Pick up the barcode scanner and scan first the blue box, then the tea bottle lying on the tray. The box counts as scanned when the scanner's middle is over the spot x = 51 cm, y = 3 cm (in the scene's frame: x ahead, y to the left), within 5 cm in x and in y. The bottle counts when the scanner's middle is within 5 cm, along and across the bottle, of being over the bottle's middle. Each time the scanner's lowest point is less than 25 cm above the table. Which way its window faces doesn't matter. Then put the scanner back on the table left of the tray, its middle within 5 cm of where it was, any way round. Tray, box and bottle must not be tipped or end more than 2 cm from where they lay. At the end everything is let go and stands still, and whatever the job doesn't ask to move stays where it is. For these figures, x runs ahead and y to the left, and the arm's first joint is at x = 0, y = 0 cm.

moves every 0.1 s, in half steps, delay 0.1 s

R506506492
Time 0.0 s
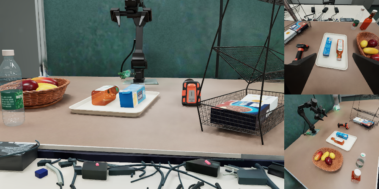C512 R486493582493566425400499509086

R524520470505500496500
R550544444513500493500
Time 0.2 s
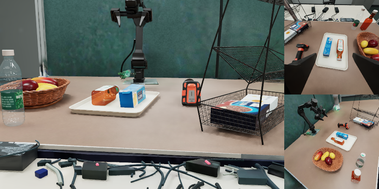C512 R488495580493567426400499508086

R580564425518500491500
R609586417521500493500
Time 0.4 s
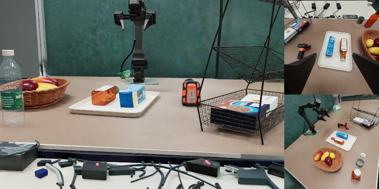C512 R496501572495571430400502508086

R633604421520500495500
R650618432518502498500
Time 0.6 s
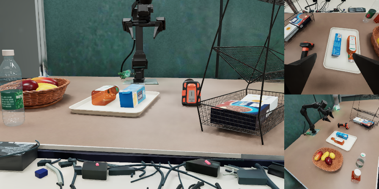C512 R509512564497577436400503508086

R659622450517502500500
R654622473514500504500
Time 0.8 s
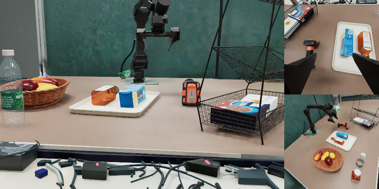C512 R525525559496581441400502509086

R635608493510500505500
R605586503506500504500
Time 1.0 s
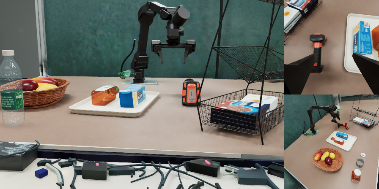C512 R539537558495583444400499508086

R563552503
R523520500
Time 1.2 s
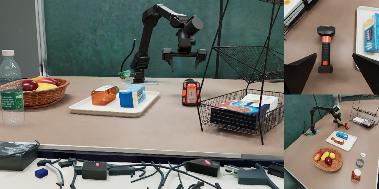C512 R547543559494583445400498509086

R504502499
hold
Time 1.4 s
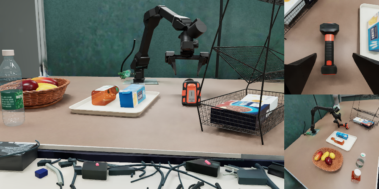C512 R547544559494583445400498509086

hold
R502496499
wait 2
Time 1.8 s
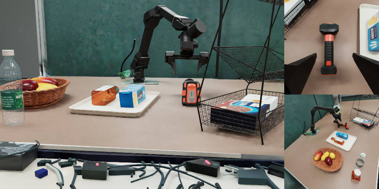C512 R547543558494583445400499509086

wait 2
R502510495
R506518487
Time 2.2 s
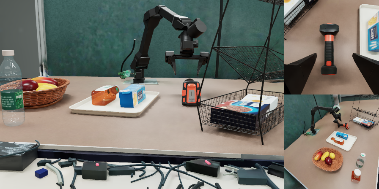C512 R547544558494583445400499509086

R507526483
R509526484
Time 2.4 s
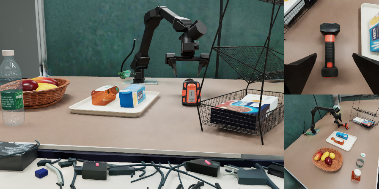C512 R548546557494583445400498509086

R509524484
R507524485
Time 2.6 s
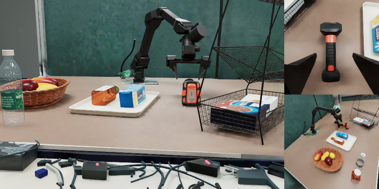C512 R549549555494583445400498509086

R507524483
R506516487
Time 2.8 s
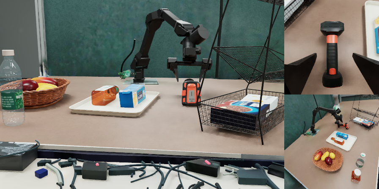C512 R549551554494583445400498509086

R504516488502500499487
R502520487502500499487
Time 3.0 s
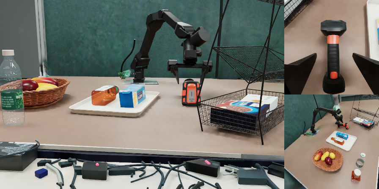C512 R550553552494583445400499509076

R501526485
R501528485
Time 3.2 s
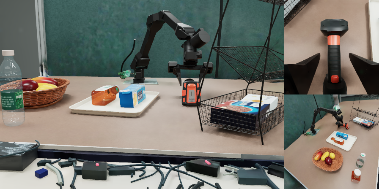C512 R550555551494584446400498509075

R501524485
R502518487500500500487
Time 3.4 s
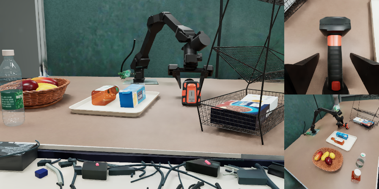C512 R550558550494584446400498509073

R500516487500500500487
R499510492498500501460
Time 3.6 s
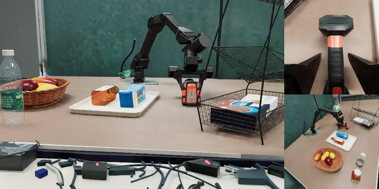C512 R550559549494584446400498509056

R499504498500500500460
R499500498500500500460
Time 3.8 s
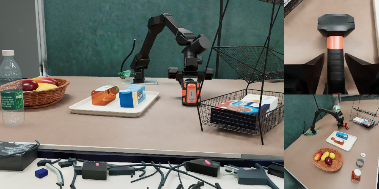C512 R550560548494583445400498509030

R500498500500498500471
R500500500500500500472
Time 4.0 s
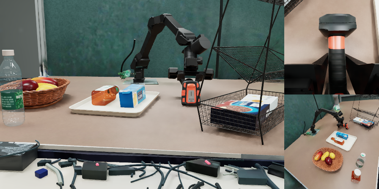C512 R550560548494584445400498509029

R500500500500500500472
R500500500500500500472
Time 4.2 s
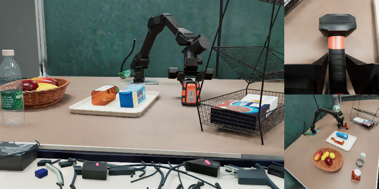C512 R550560548494584445400498509029

R499486498
R500476500
